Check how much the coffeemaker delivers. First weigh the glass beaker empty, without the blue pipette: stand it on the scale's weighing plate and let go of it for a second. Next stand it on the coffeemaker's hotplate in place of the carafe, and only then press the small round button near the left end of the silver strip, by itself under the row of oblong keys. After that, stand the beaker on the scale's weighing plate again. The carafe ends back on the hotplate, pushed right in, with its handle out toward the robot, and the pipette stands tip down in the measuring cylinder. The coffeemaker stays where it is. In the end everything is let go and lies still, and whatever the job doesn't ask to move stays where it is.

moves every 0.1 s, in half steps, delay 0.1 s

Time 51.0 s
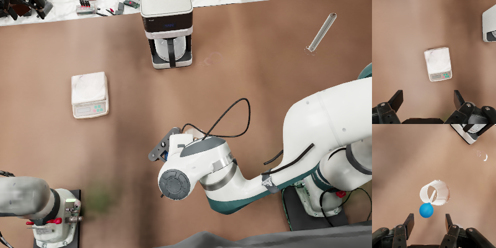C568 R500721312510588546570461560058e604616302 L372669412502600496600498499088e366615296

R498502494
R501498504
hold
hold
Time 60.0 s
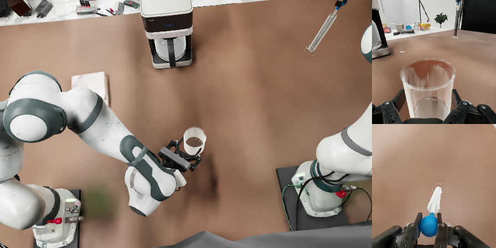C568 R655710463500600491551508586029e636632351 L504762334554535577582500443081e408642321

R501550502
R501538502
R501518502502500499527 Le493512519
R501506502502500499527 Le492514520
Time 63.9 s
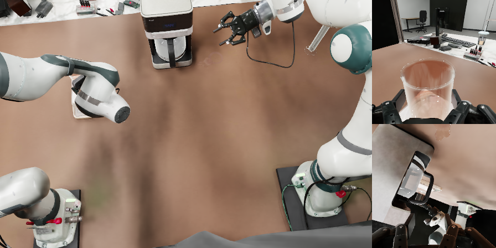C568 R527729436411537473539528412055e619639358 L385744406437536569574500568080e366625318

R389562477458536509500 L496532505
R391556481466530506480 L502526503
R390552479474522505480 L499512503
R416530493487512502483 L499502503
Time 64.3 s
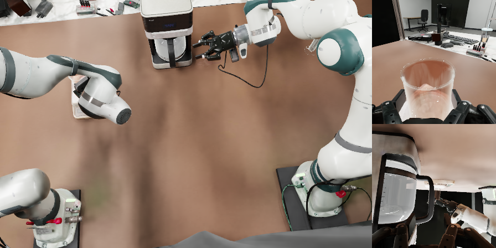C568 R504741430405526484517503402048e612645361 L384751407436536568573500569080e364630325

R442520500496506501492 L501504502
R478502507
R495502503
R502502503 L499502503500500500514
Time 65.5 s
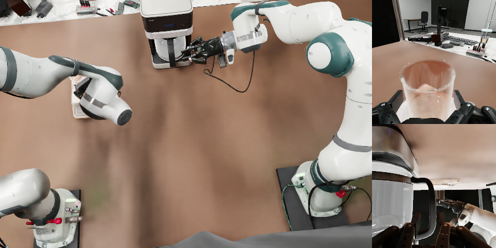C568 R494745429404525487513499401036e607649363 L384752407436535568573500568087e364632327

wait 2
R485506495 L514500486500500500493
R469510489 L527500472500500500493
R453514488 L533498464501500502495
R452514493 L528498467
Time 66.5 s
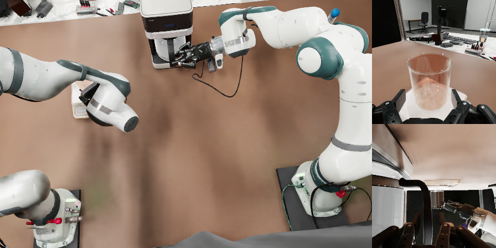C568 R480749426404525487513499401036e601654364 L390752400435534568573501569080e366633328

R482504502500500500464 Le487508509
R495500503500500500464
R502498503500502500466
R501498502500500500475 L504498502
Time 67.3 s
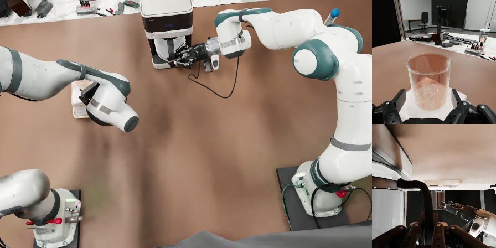C568 R478749426404525487513499401018e599656364 L390752400435534568573501569080e365634329

hold
hold
R501498497506500501490
R501496494513500501490
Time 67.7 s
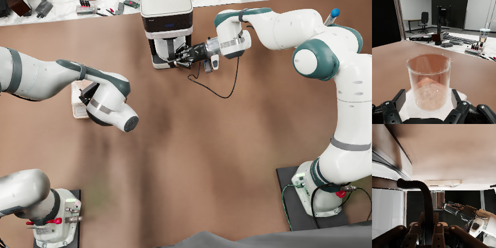C568 R478749426404525487513500401018e599655364 L390752400435534568573501569080e365634329

R505494478513500501490
R506490465510502501490
R509490437
R511494416
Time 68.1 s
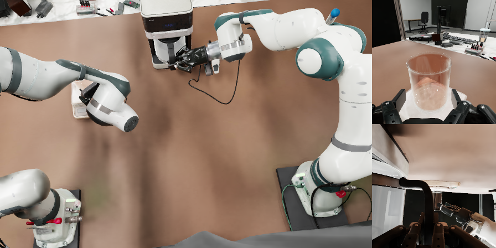C568 R478749420404525489514507401018e600652362 L390752400435534568573501569080e364634329

R514494405 L486498514e479506504
R516492408 L473498528e469506504
R515486404 L469500530
R517482395 L481502522
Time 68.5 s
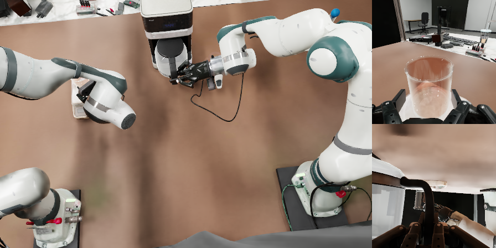C568 R481749400404525488514507401018e603643356 L386751404435534568573501569080e361634329

R535478412501504502490 L494498513
R551476435501506502490 L489498512
R587476476502512503490 L491500508
R608478496502514503490 L495500503
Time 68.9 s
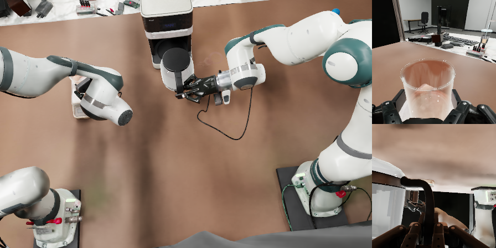C568 R489747383404526491511506401018e607633347 L384751407435534568573501569081e359635330

R630478515502516503490 L498500501499500498484e489506505
R634478522502516503490 L498500501499500498484e486508507
R630482522502516503490 L498500501500500500484
R622482518502514503490
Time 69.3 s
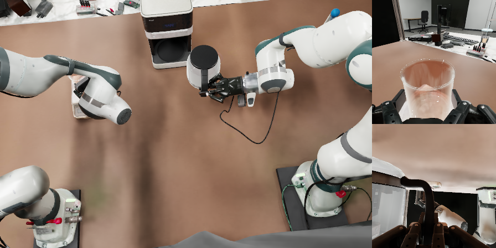C568 R515745385403526502500507400018e616624338 L384751407436535568573500569080e357635330

R588484514502510503490
R560484511501508502490
R520488506
R505490504 Le493506504
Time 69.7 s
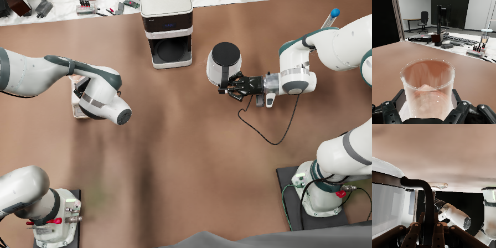C568 R532744387404526509493507400018e621620333 L384751407436535568573501568080e357636330

R498490504 Le493506504
R497490507
R497490507
R499492506
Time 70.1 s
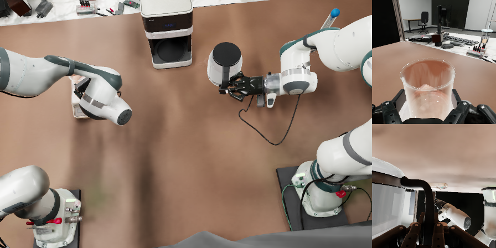C568 R532743387404526509493507400018e621620332 L384751407435535568573501569080e356636331

R499494503
hold
hold
hold
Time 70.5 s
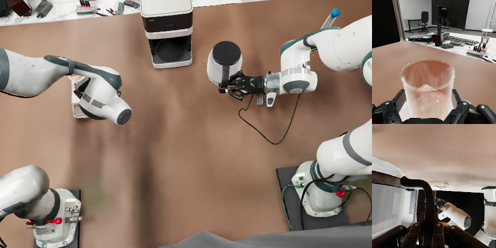C568 R532742388404525509493507401018e621620332 L384751407435535568573501569080e356636330

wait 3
L500478500
L503454501
L522450500500504500490
L542464499500508500490
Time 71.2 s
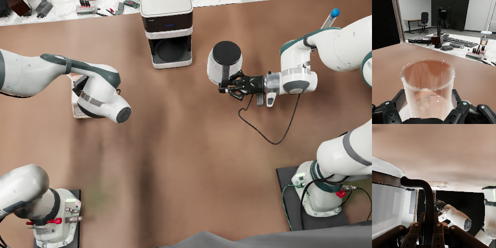C568 R532742388404525509492507401018e621619331 L385746408436534569573500568080e356634328

L581490499500516500490
L606498504500520500490
L634502510500526500490
L632502511501526502490
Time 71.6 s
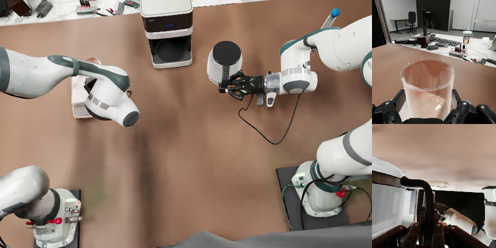C568 R532742388404525509492507401018e621619331 L403743408446535577582500557080e361633328

L633504513500526500490
L634504514500524500490
L636502518501524502490
L636504518501524502490e564530520
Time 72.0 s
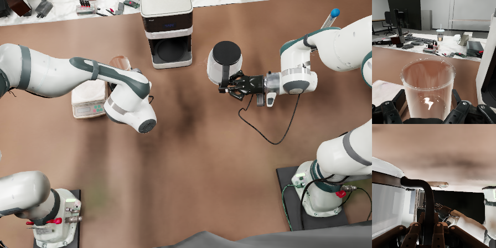C568 R532742388404525509492507401018e621619331 L432744410462535586592500540080e370640334

L635504516500522500490e565530515
L637502519500522500490
L634502524500522500490
L630508527500522500490
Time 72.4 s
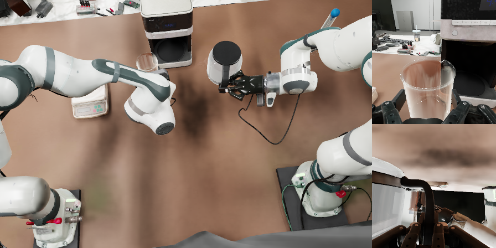C568 R532742388404525509492507401018e621619331 L461744413478535591597500524080e382647338

L605506543500518500490
L583502558501512502490
L542504582500508500490
L522506596e512530511
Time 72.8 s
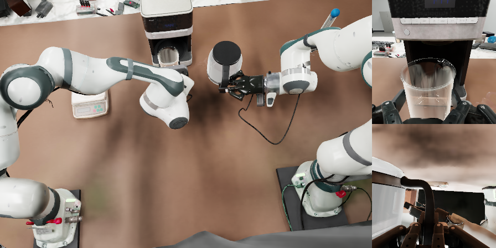C568 R532742388404525509492507401018e621619331 L480745422488534593599500513080e389656342

L502504602e507524510
L501502595
L500502587
L498504585
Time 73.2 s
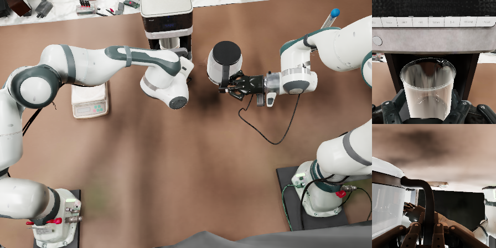C568 R532742388404525509492507401018e621619331 L480746442489535593599500512080e390662345

L500502572
L503500558
L505508530
L507516517
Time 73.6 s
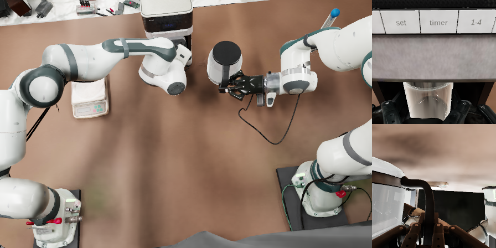C568 R532742388404525509492507401018e621619331 L479747456489535593599500512080e390669347

L508518504
L507514503
L506510501
L506510501
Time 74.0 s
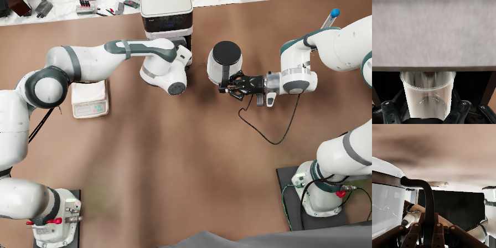C568 R532742388404525509492507401018e621619331 L479751457489535593599500512080e391672348

L506506501
L504502499
L504502499500502500514
L504504499500502500507
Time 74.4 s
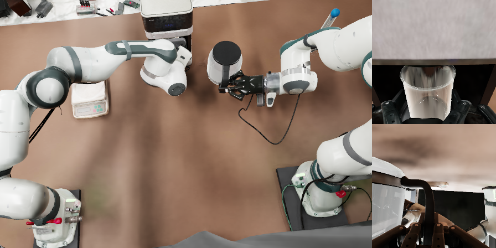C568 R532742388404525509492507401018e621619331 L479752457489535593599500512080e392672348

L504504499500502500507
L504502499
hold
hold
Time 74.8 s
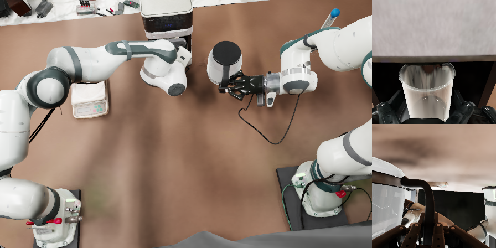C568 R532742388404525509492507401018e621619331 L479752457489535593599500511087e392672348

hold
L502500477
L505500456
L506494422500498500460
L506488407500498500460
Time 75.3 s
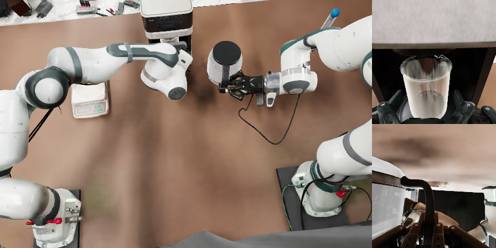C568 R532742388404525509492507401018e621619331 L481752451490535593599500511086e392669347

L499472405500500500460
L493460413500500500460
L475444440498498501460
L463438462498498501460e470428469
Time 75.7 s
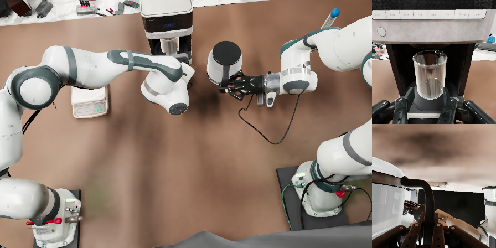C568 R532742388404525509492507401018e621619331 L481746434490535593599500511048e390658343

L454436485500500500460e465430468
L453440495500502500466
L455442501498500501476
L456444503498500501486
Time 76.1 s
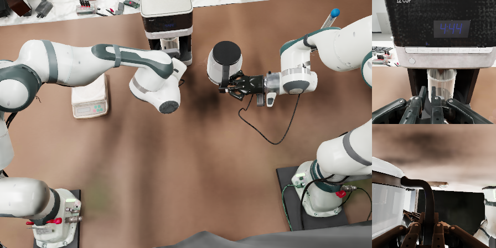C568 R532742388404525509492507401018e621619331 L473733431489534593599500511008e384645337

L467450500
L472464497
L486486497
L495496496
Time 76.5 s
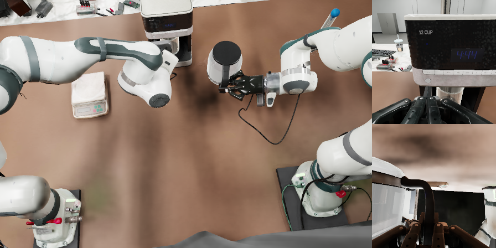C568 R532742388404525509492507401018e621619331 L466723432490534593599500511000e378638332

L499502496
hold
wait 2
L498502511
L497506524
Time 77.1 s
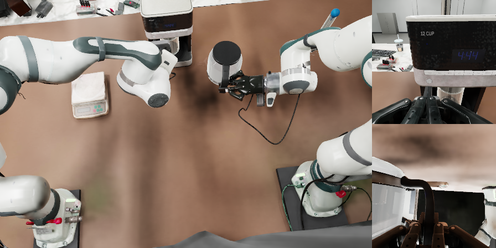C568 R532742388404525509492507401018e621619331 L466723432489534593599500511000e378638332

L496506527
L500506522
L502500513
L503500512
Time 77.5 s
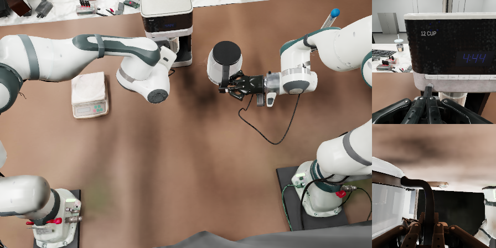C568 R532742388404525509492507401018e621619331 L465724436489535593599501511000e377640334

L502502511
L503502508
L501502509
L501502509
L501500509
L500500507
L500500507
L500500507
L500500507
L500500507
L500500507
L500500507
L500500507
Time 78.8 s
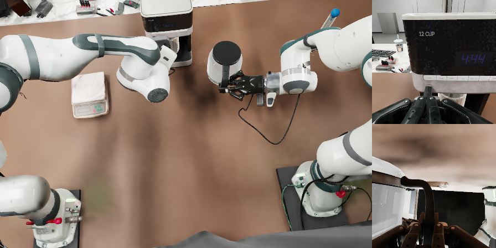C568 R532742388404525509492507401018e621619331 L465724437489535593599501511000e377640334

L502500506
L502500503
hold
hold
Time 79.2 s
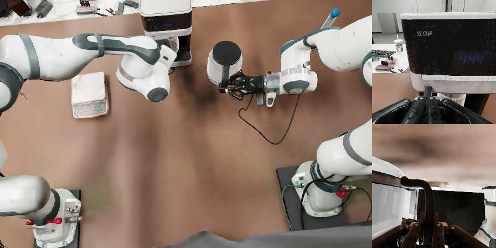C568 R532742388404525509492507401018e621619331 L465724437489535593599501511000e377640334

hold
L503500479
L506500458
L517514453500500500540
L522526464500500500540
L540558488500498500540
L552578499500498500540
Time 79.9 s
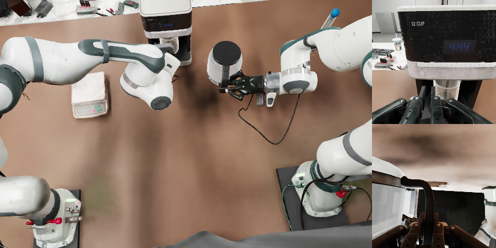C568 R532742388404525509492507401018e621619331 L470730431491535593600500510022e382644335

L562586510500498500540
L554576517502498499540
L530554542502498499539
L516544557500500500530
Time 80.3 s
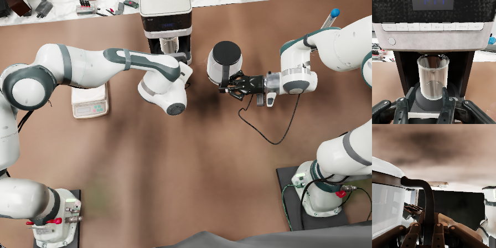C568 R532742388404525509492507401018e621619331 L480745434490535593599500511055e390656342

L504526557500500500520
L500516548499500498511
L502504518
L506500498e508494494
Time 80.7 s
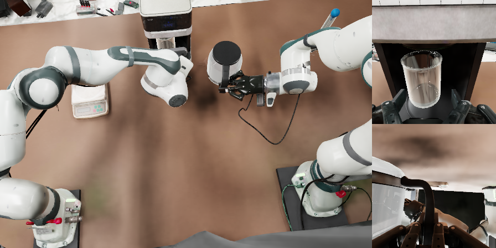C568 R532742388404525509492507401018e621619331 L480751445489535593599500511080e392665345

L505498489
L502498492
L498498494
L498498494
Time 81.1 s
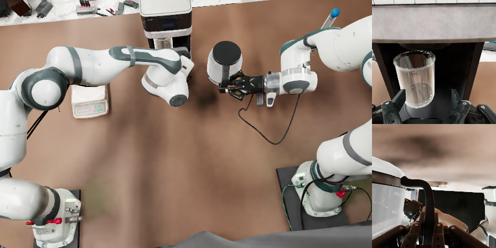C568 R532742388404525509492507401018e621619331 L481751446489534593599500511080e393665345

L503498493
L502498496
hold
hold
